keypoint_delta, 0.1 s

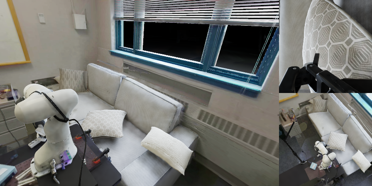R -521 959 1011, 89 21 41, -18 98 -11, 86. Camera 1058, 2 44 90, 100 -5 0

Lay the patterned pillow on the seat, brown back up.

R503500501502494499498503504
